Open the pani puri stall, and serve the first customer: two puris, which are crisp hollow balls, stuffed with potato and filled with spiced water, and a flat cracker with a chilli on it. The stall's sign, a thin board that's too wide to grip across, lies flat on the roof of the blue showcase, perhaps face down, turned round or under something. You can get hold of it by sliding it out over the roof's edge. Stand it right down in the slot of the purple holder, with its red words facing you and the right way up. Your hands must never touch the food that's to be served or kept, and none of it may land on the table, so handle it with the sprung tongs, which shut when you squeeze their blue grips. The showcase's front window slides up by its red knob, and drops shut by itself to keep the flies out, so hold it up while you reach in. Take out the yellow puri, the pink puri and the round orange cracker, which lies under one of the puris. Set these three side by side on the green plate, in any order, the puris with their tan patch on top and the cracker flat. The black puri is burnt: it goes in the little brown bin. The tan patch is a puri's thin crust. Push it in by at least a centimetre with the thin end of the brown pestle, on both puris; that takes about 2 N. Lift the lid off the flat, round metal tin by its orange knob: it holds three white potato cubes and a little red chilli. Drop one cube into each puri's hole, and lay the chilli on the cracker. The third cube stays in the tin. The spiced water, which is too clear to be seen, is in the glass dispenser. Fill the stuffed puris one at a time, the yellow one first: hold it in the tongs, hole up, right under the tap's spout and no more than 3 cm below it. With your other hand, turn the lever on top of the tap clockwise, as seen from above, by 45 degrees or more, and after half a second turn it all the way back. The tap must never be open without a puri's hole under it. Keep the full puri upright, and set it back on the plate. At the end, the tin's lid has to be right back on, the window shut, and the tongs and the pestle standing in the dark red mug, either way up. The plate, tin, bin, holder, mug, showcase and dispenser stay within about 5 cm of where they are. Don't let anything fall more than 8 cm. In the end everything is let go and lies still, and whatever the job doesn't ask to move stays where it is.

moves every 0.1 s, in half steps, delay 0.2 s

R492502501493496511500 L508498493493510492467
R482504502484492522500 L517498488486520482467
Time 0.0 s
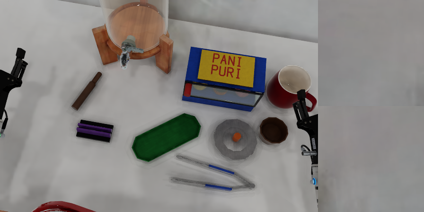C567 R581650322496483599600508505060e571615223 L421642343519475595597490478059e417617240

R476506497474490536500 L521500474477528474478
R472508497466492545500 L527500468469536468494
R465506495461496548500 L529498465462538468500
R460508494456498552500 L529498465458538467500
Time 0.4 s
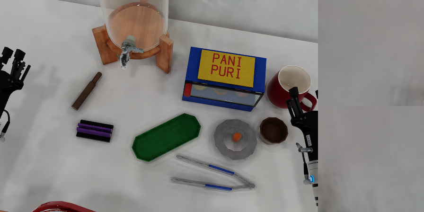C567 R576651323493496600595530508060e579611211 L427641340532483593588469464027e412616230

R456510495455504550500 L531496465454536469500
R457508497455508548500 L531496465452534469500
R449508498455514550500 L531496467449532472500
R445508499457520548500 L531494467447532473500e417426529
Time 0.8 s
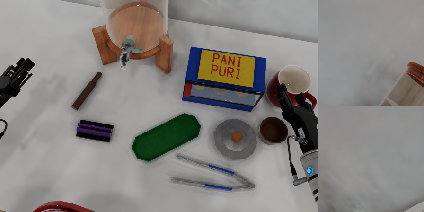C567 R568652323491523597578562493060e581607199 L435640333554499584563434459026e397608223

R439512499455528550500e300570540 L534490468446530476500
R440512503452532547500 L532490471442526477500
R443508512457534537500 L534490470441524481500
R452502520461534528500 L535490472440522484500
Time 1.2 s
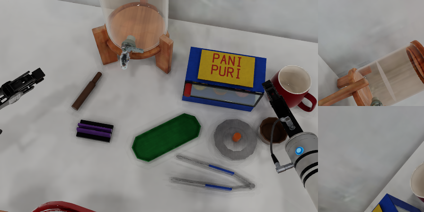C567 R558655322493551586549577459060e556617200 L443640325573516566537409482026e382594228

R456504525463536523500e528500625 L537488471437520487500
R456502531464538520500e517488642 L537488471437520489500
R462504533466536513500 L537486471439518495500
R464502537470536512500 L538486473436516498500
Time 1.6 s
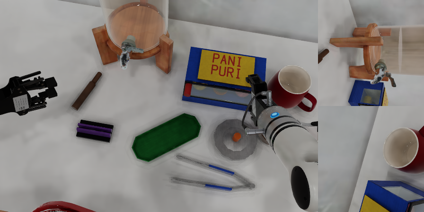C567 R549658325500574568512567427060e554619221 L451639318584532543523406524026e375579242

R466502530478528509500e486462599 L539484472435514500500
R474500523485520505500 L538486473436512504500
R492498513494510502500 L538486473435510508500
R496496506e523488518 L539486472434510511500
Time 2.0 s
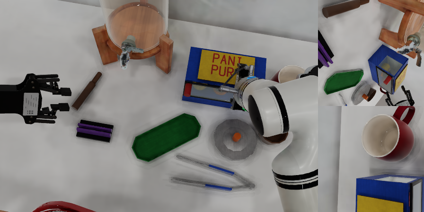C567 R543660330508586551487551415060e552613244 L458638311588544515524429566026e377567258

R501500502e533488512 L541486472437510514500
R509498501 L544488469437508519500
R507498502 L543488469442508521500
Re525488513 L541488470446508522500
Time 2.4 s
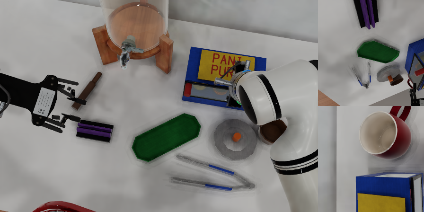C567 R542660331509587549484550415060e555611248 L465636304584553487531473591026e387560274

Re535484516 L532492475459506517500e554520537
R505498503 L525494481473506513500e539526523
L509502489486504509500
Re516490510 L506502494
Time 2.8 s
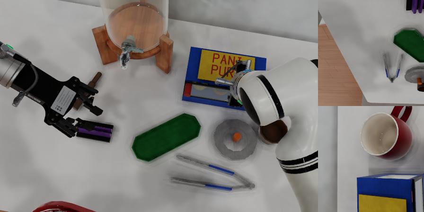C567 R542660332509587549484550415060e558609249 L472634299576555465535511593026e399560283

Re516490510 L502500499
hold
hold
hold
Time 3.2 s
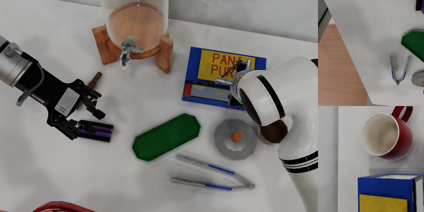C567 R542660332509586549484550415060e560609250 L473634298574556462536515592026e401562285

hold
hold
hold
hold
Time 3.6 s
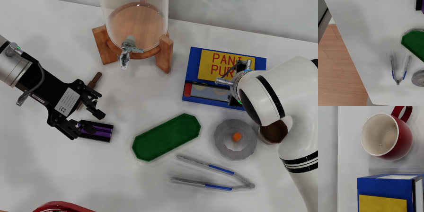C567 R542660332509587549484550415060e560608250 L473634298574556462536515592026e401562285

R501508504
R502520508
R502526508
R502528506e520488508
R499520503e520488510
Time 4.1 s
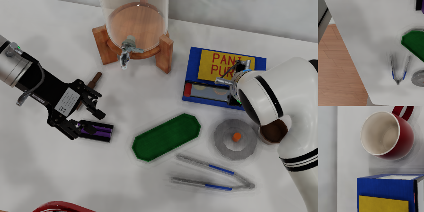C567 R542662333509586549484550415060e561608250 L473634298574556462536515592026e401562285

R504512501
R504510494
R503508491
R500508481496504499500
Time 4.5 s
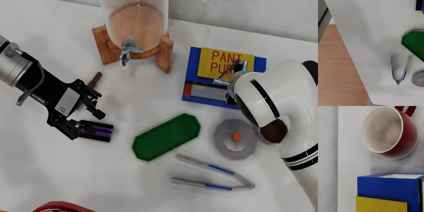C567 R542664335508586551485552416060e563607251 L473634298574556462536515592026e401562285

R498508473496508499500
R496510470496508499500
R495514470496508499500e511496501
R494514468496508499500e514494504
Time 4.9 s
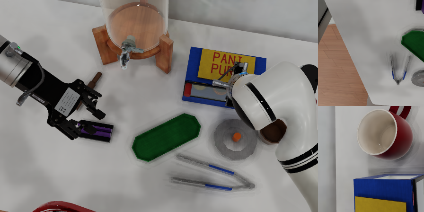C567 R542664333510586550482551416061e563607251 L473634298574556462536515592026e401562285

R495512466494506500500
R495516466494506500500
R494516468494506500500
R494516468494506500500e509494503
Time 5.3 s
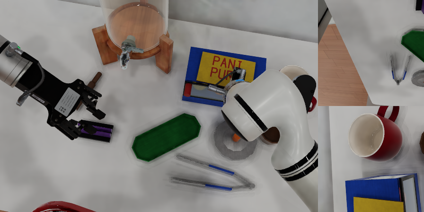C567 R541664330513585550478552418061e564607251 L473634298574556462536515592026e401562285

R494514468494506502500e515490506
R496512468492504501500
R496512468492504501500
R496512474494502500500
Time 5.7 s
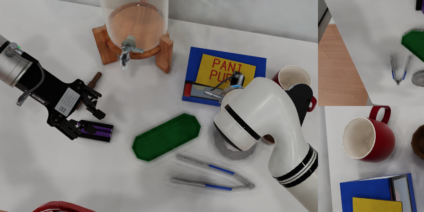C567 R540664327515585550474553419062e565606251 L473634298574556462536515592026e401562285

R496510480
R496510482e505496503
R497510484e505496503
R500500500500500500500
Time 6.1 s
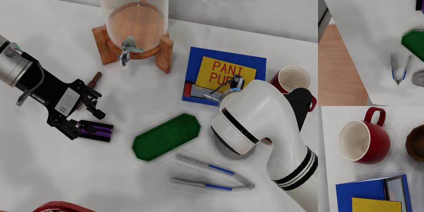C567 R540664325516585550473552419062e565606251 L473634298574556462536515592026e401562285

hold
hold
hold
hold
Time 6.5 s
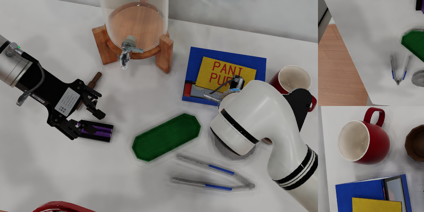C567 R540664325516585550473552419061e565606251 L473634298574556462536515592026e401562285

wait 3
R496492480
R495480464
R499482471507490502462
R506488485515482506462
R521494493525474507474e590500420
R527496498534466508493e606488394
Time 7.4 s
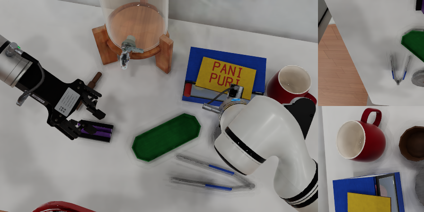C567 R538662320512584553477554419039e570607246 L473634298574556462536515592026e401562285

R535500497536464507500
R539500496537464505500
R535500493539464504500
R535504493541466503500
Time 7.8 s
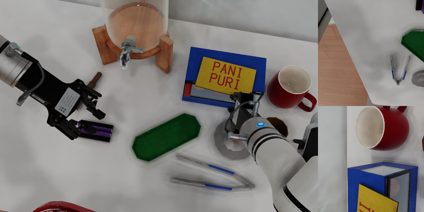C567 R541660320491569572492571430023e587605227 L473634298574556462536515592026e401562285

R533504491542468501500
R529504491542468501500
R520504489541470503500
R514504491540474506500
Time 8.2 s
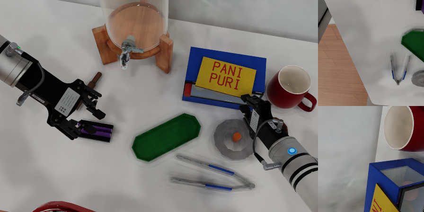C567 R547660320470544585505589455023e591602207 L473634298574556462536515592026e401562285

R506502494532482507500
R499498498523488505500
R497494503513494502500
R499496504
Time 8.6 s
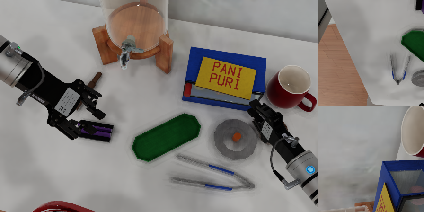C567 R550661318455521587509598480023e582609206 L473634298574556462536515592026e401562285

R499496503
hold
hold
hold
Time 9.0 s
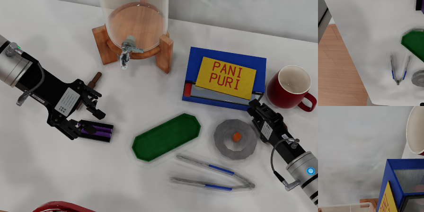C567 R550660319453518586509598484023e581610208 L473634298574556462536515592026e401562285

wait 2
R492500515
R484502528
R483502531
R485502524
R490504520 Le494514494
R492504520 Le494514494
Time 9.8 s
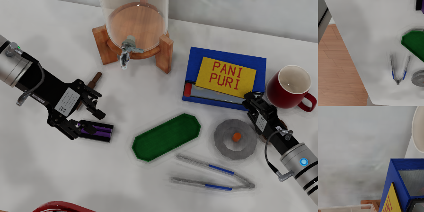C567 R547660323453518587509598485023e580611212 L473634298574556462536515592026e401562285

R495504512 L497506497
R497502505
R500502500501500502478 L503496503
R500500500501500502478
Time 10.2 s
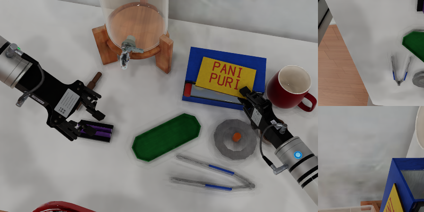C567 R546661326453518587509598485023e579612214 L473634298574556462536516592026e401563284

R500500500500502500489
hold
R501506497
R501506497
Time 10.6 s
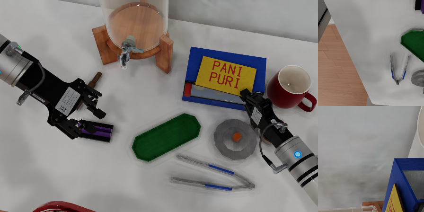C567 R546660327453516587508599485006e578612214 L473634298574556462536515592026e400564284

R502506499
R502506499
R498482482 L527506506502498499500
R495462464 L555512514504498501500
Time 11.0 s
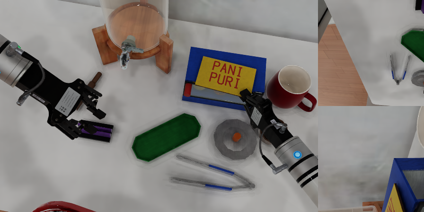C567 R546660326453516587507599485006e578612213 L473634298574556462536515592026e401564284

R496460463504496494496 L573514516506500500500
R498470473507492489500 L575512516507500502500
R495470478509490489500 L574512514507500502500
R494476487506494494500 L545508509
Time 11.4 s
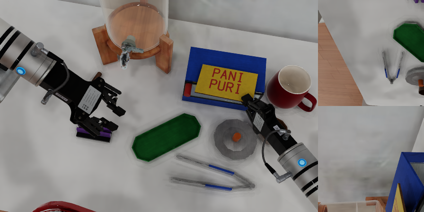C567 R545655321453517586511598486004e581610206 L484636301574557465534513593026e405565286

R492478488511490488498 L540508508
R488474483518482479498 L549512514505498503500
R487470479522480476498 L539506508
R487472481524480476498 L513502502
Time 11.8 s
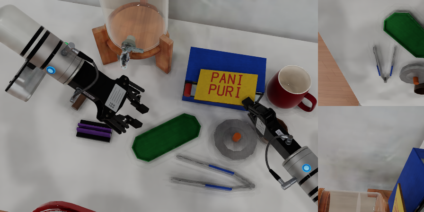C567 R544652318448517584521597494003e583608204 L494638303574559467533511594026e410566288

R483474480524478477498
R483478480522478478498
R481480481522478478498
R479482482522478478498
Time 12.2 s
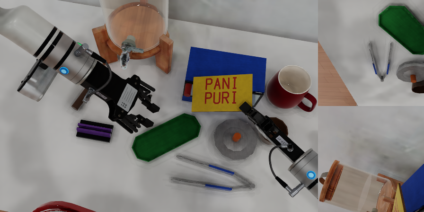C567 R541648313439514578539591513003e586606205 L497639303574559468533510594026e412566289

R477484480525478479498
R477484480525478479498
R475488481523478480498
R473488481525478481498
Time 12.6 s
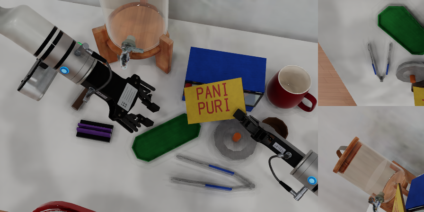C567 R537647309430514570550580534003e587605208 L497639303574560468533510594026e413566289

R473490481525476481498
R469490481524476484498
R469490481526476483498
R470490480526476483498
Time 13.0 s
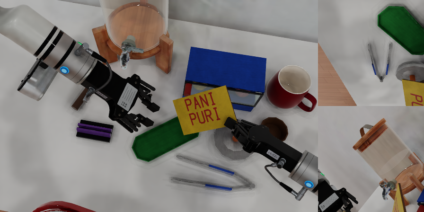C567 R532646304421514560554564555003e588605211 L497639304574560468533510594026e413566289

R470490480527476485498
R471490482527478487498
R471488482527478487498
R471484482526478489498
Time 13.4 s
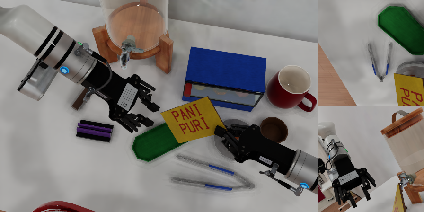C567 R526646300414515549550545574003e589605216 L497639304574560468533510594026e413566289

R482486489517486494498
R487488492515488495498
R486486490517488494498
R486484490517488494498
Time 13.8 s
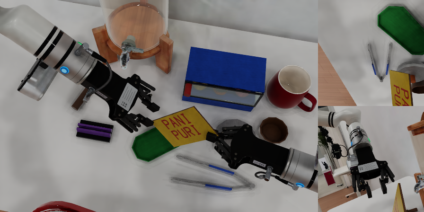C567 R522645297410515541543529585004e589605220 L497639304574560468533510594026e413566289

R489486491514490498498
R489484491514490498498
R487486492516490497498
R487486494514490498498
